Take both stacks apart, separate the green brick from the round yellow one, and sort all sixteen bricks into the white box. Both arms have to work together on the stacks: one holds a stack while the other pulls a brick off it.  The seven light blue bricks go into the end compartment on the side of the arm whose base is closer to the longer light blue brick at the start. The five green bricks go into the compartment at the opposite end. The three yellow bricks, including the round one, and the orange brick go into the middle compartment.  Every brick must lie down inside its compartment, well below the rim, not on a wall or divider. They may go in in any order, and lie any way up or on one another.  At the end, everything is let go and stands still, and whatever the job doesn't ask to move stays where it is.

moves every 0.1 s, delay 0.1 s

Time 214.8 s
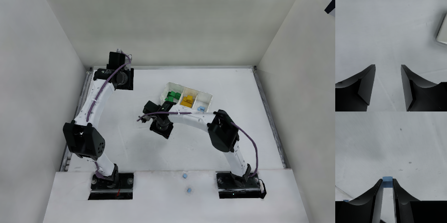C559 R501721348483598507536499593014 L446680396498576565599509492044

R560444539498487504490
R558457541497487504490
R557469543496487503490
R555475549498488505490
R553479554501488507490
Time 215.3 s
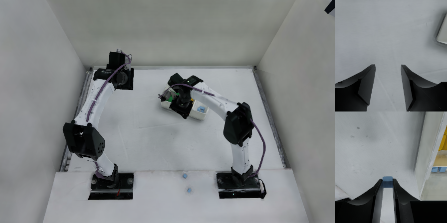C559 R525706370480598507533500595014 L446679396498576565599509492044

R545496565507490508490
R538510573511492510490
R527538557508495508490
R517559542506497507490
R505562518501497504490
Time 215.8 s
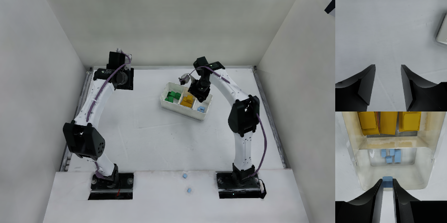C559 R547709394475596514533495594014 L446679396499576565599509492044

R497557503498497503490
R489541498499498501490
R488531494499500499490
R489518493
R490511493498500499490
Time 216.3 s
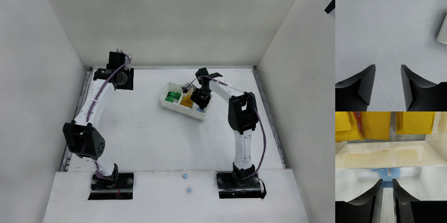C559 R550728394477597511534497594014 L446679396499576565599509492044

R493506495
R495503497
R495503497
R494503497
R494503497
R494503497
R494503497
R494502497
R495502497
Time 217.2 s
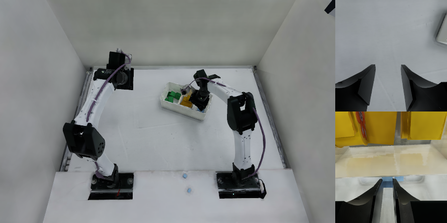C559 R549730393478597511535497594014 L446679396499576565599509492044

R495500498
R497499499
R497499499
R497499499
R497499499
R497499499
R497499499
R497499499
R497499499
R498499500
R499499500
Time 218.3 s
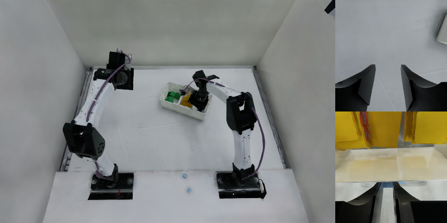C559 R548730393479597510534498594014 L446679396499576565599509492044

R499498500
R499498500
R499498500
R499498500
R499498500
R499498500
R500498497498500501526
R501498493497500500526
R504478486495500499524
R507458480493500498500
R506437483495500499500
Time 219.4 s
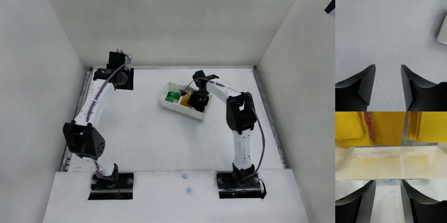C559 R549729391479598507534501594039 L446679396499576565599509492044

R505424485
R502431471498501499500
R499442455497501499500
R493457430496500498500
R487468417496500497500
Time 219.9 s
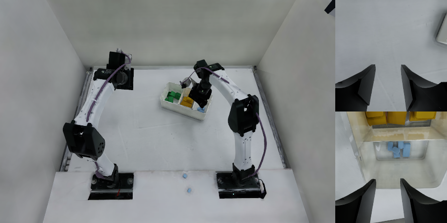C559 R547708386479598506534502594039 L446679396499576565599509492044

R483481412498500497500
R480487418502500498500
R483496418502501497500
R484501420502502496500
R484505419502503495500
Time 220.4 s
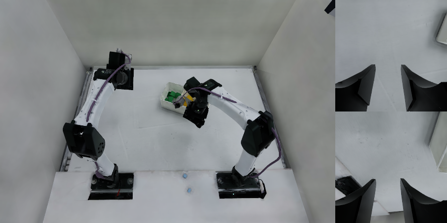C559 R539702351482598499528506596039 L446679396499576565599509492044

R484508419502504495500
R482512419504504496500
R481514420505505497500
R479522420505504497500
R477529421505504497500
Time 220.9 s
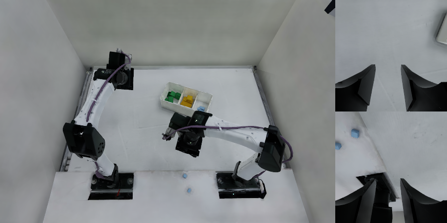C559 R531705315489599496521506598039 L446679396499576565599509492044

R475535424505502499500
R473539427505500501500
R476547446505498502500
R480551463505496503500
R490551486505498502500
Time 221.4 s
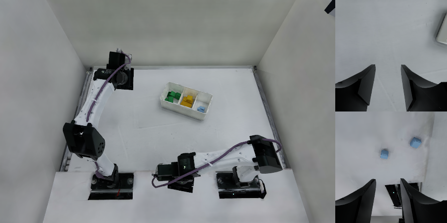C559 R523718283494600497510504599039 L446679396499576565599509492044

R495548501505499502500
R502539507504500501500
R505531508504500499500
R505519508504500499500
R504512507504500499500
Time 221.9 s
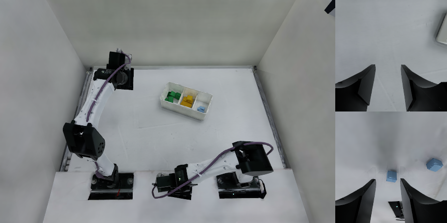C559 R524732280497600498509502600039 L446679396499576565599509492044

R504507507504500500500
R505506508504500500500
R505506508504500500500
R505506508504500500500
R504505508504500500500
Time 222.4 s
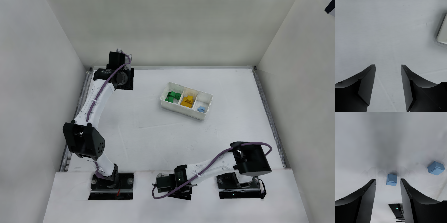C559 R524733280497600498509502600039 L446679396499576565599509492044

R504505508504500500500
R505505508504500500500
R505505508504500500500
R505505508504500500500
R505504508504500500500
R504504507504500500500
R503503507503500500500
R502502506
R502502506
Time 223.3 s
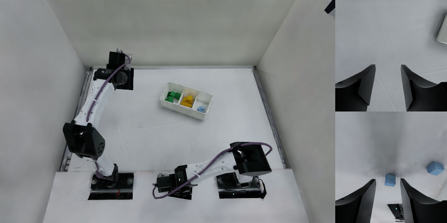C559 R525734281497600499509501600039 L446679396499576565599509492044

R502502506
R502502506
R502502505
R502502505
R502501505
R501501505
R501501504
R501501504
R501501504
R501501504
R501501504
R501501504
R501501504
R501501504
R501500504
R501500503
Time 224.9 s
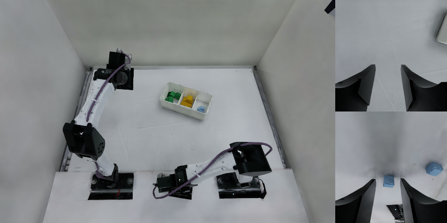C559 R525735281497600500509500600039 L446679396499576565599509492044

hold
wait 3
R497495502500507502500
R495492503499516504500
R494492504499521504500
R495492504499523504500
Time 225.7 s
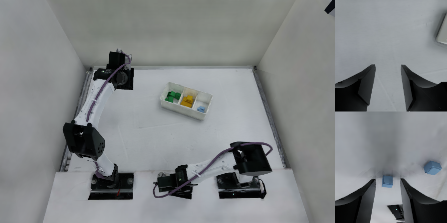C559 R525734282496600501514500599039 L446679396499576565599509492044

R497496502499521503500
R499498501499520502500
R499499501499518501500
R498498501499516501500
R498498501500510501500
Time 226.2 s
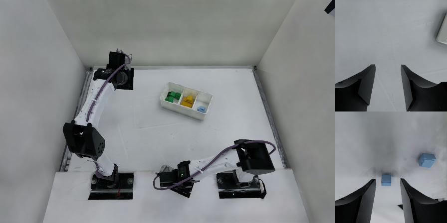C559 R524734283495600501535500594039 L446679396499576565599509492044

R499498501500505501500
R501502498500501499500
R504506495500499497500
R503506495
R503505497
R503505497
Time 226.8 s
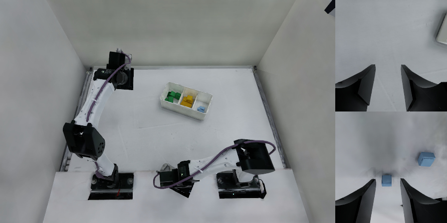C559 R525734283496600502539500592039 L446679396499576565599509492044

R502504498
R502504498
R502504498
R502504498
R502504498
R502504498
R501502498
hold
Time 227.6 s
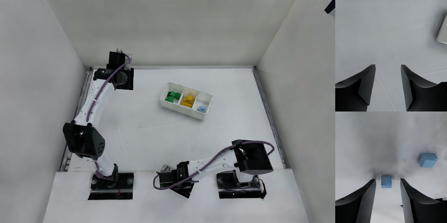C559 R525735282497600502538499592039 L446679396499576565599509492044

hold
hold
R500500499500501500460
R500500499500501500460
R500500500500501500473
R500500500500501500486
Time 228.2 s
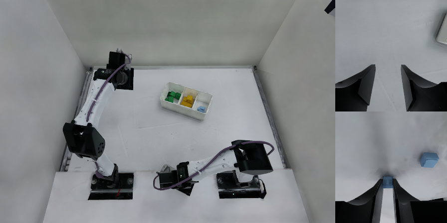C559 R525735282498600502539499592014 L446679396499576565599509492044

R500500500500500500486
R500500500500500500486
R503500501500500499490
R507499501500500497490
R510482505500498496490
R514464508500496495490
R517450518498492496490
R517440526496487498490
R519439544495486501490
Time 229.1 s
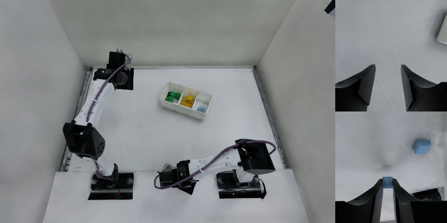C559 R528729284501600502537498593014 L446679396499576565599509492044

R524442554493485501490
R525449564494487502490
R524453568494487504490
R522463570495488503490
R520471571494488502490
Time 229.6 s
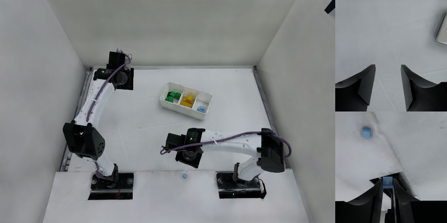C559 R533711309497600499533502594014 L446679396499576565599509492044

R519475573495489503490
R519478574496490504490
R519480575497491505490
R518480574498492507490
R517484576498492506490
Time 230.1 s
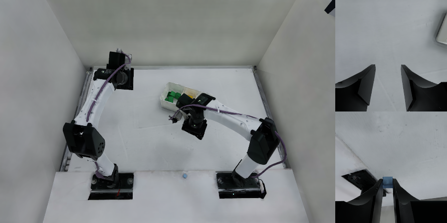C559 R540704341494600498533504594014 L446679396499576565599509492044

R517489576499493506490
R517496578500493506490
R517501579501494506490
R513513588507496508490
R508522597512497509490
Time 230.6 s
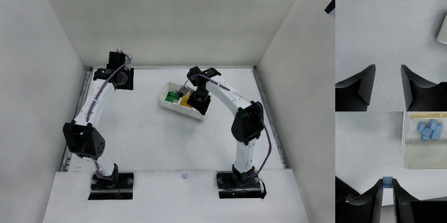C559 R546703374490599501533502594014 L446679396499576565599509492044

R506542573510498508490
R502556552507498506490
R504552524503498502490
R506544512502499499490
R499532504501500499490
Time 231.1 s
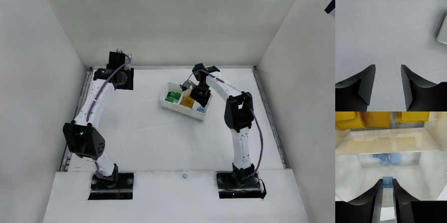C559 R551722394488599505536499593014 L446679396499576565599509492044

R494524498501501500490
R494514497500501500490
R494508495499500500490
R496501498
hold
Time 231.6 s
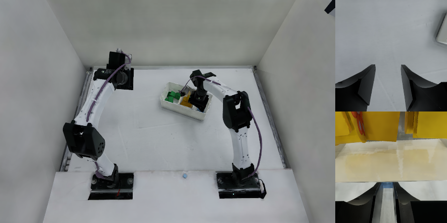C559 R551730392490599503536500593014 L446679396499576565599509492044

hold
hold
R501500497498501501526
R502500495497501500526
R504480489496501499524
R507460484495501499500
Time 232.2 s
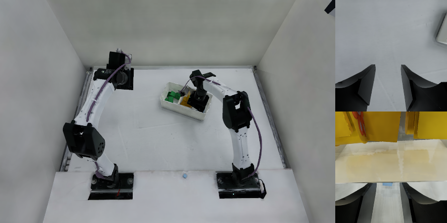C559 R551730392490599503536500593038 L446679396499576565599509492044

R506440482495502499500
R504425484498503500500
R498424470499506500500
R493429453499508499500
R480443440502509501500
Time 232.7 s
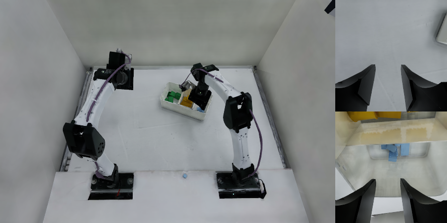C559 R551715388492600500539503592039 L446679396499576565599509492044

R470455437506509504500
R468473429505510504500
R468483428504511504500
R468494428504512503500
R468500427503513503500
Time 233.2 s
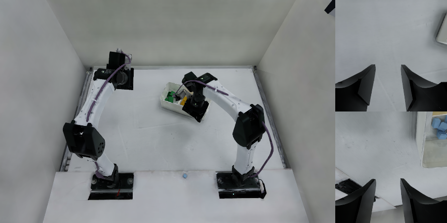C559 R540703360492600502544502590039 L446679396499576565599509492044

R468506427503513503500
R467509428503513504500
R465513430504513505500
R464516431504513506500
R463527432503512505500
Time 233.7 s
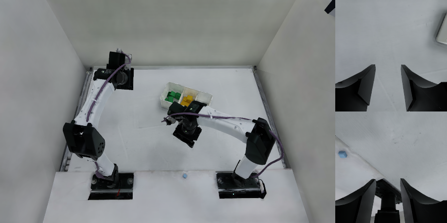C559 R529709328494600502550501587039 L446679396499576565599509492044

R462536433502510504500
R466543441501506504500
R469546449501503504500
R481545469501500503500
R489541485501499502500
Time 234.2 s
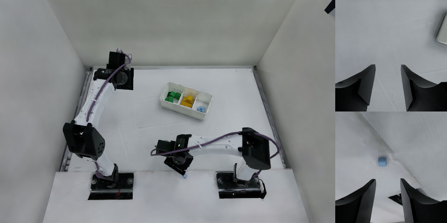C559 R520724301495600502550501587039 L446679396499576565599509492044

R497531497501499501500
R501524502501500500500
R502513503501500499500
R502506503
R500501503
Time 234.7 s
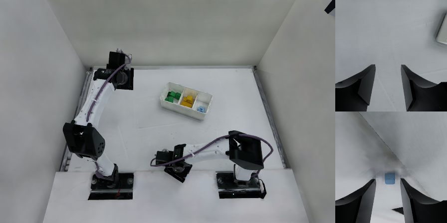C559 R521735298498600501548500587039 L446679396499576565599509492044

R500500503
R501500504
R501500504
R501500504
R501500503
R501500503
R501499503
R500499503
R500499502
R500499502
R500499502
R500499502
R500499502
R500499502
R500500506501502500460
R500501510501504500460
R504500508500503499473
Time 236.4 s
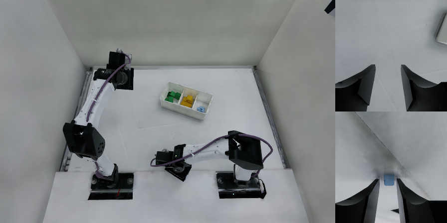C559 R521735298498600502549499587021 L446679396499576565599509492044

R508499505500502497486
R511481505499495496486
R514463506499489496486
R517451520496485499490
R517442534494482504490
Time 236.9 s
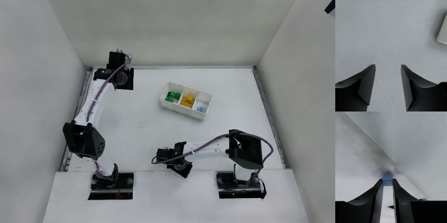C559 R523733301501600502547498588014 L446679396499576565599509492044

R522443554494481507490
R526448565495480507490
R527458571496480506490
R526466573496480505490
R524469575498480506490
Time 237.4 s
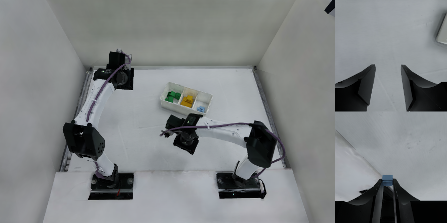C559 R530715326493600501538502592014 L446679396499576565599509492044

R523471577499481507490
R522475578501481507490
R521476579502482508490
R520482581504483507490
R520487584505484507490
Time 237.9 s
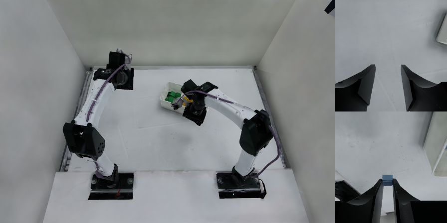C559 R541706361486599505528499596014 L446679396499576565599509492044

R516497595511487507490
R511504607517489509490
R508530588514493507490
R505551569511495506490
R505557538506497502490
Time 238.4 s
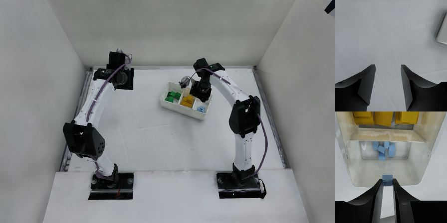C559 R550710396482597517523488596014 L446679396499576565599509492044

R505554519503499499490
R496541505501500500490
R490531498500501500490
R489519496499500501490
R491511493498500501490
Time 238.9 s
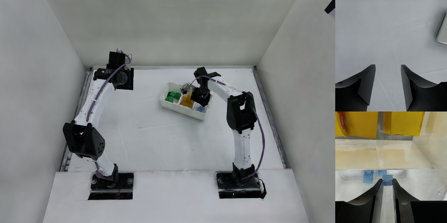C559 R553728399485598515524488596014 L446679396499576565599509492044

R493506496
R495503498
R495502499
R495502500
R495502500
R495502500
R495502500
R495502499
R495502500
R496502500
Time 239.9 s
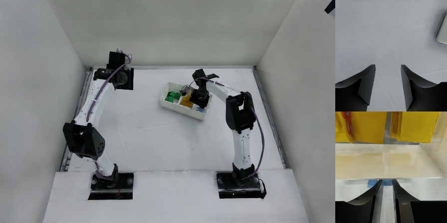C559 R552730398485598514524489597014 L446679396499576565599509492044

R496502499
R496502499
R496502499
R497502496498500501518
R499503493496500500518
R501482487495500500517
R504461481493499499500
R505438476493499499500
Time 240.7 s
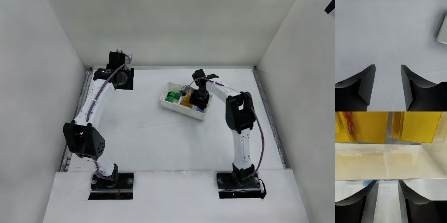C559 R552730396486598512524491597031 L446679396499576565599509492044

R505419475495500500500
R507410471499500501500
R508405466502500502500
R507419469505499503500
R505434475506499504500
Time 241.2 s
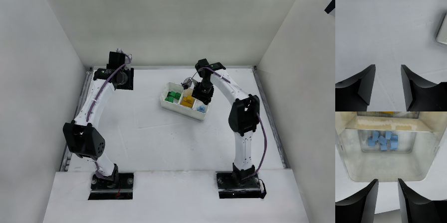C559 R554706391487598511524492597031 L446679396499576565599509492044

R503458484505499503500
R500475493503499503500
R498496499501499502500
R496508502499499501500
R496508502
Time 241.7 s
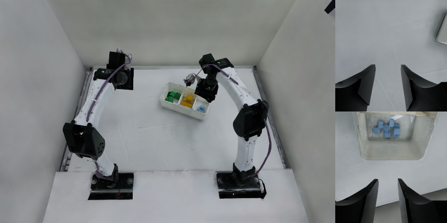C559 R555696387485598515524489596031 L446679396499576565599509492044

R497507502
R497505501
R497502500
R497501500
R497501500
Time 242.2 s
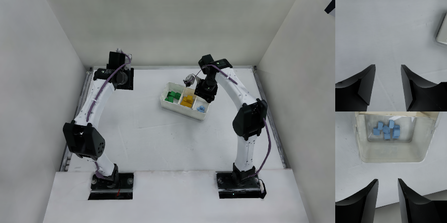C559 R555698388485598514524490596031 L446679396499576565599509492044

R497500500
R497500500
R497500500
R497500500
R497500500
R497500500
R498500500
R498500500
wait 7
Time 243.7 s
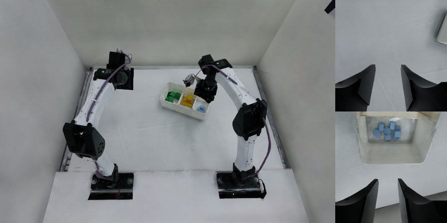C559 R554698388484598514524490597031 L446679396499576565599509492044

hold
hold
hold
hold
hold
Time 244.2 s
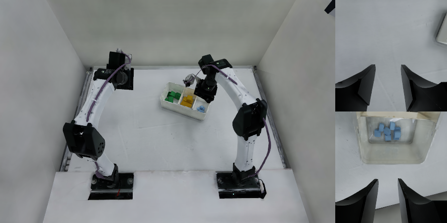C559 R554698388484598514524490597031 L446679396499576565599509492044

hold
hold
hold
hold
hold
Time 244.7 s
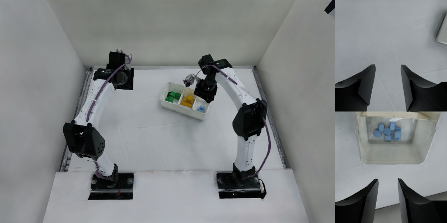C559 R554698388484598514524490597031 L446679396499576565599509492044

done
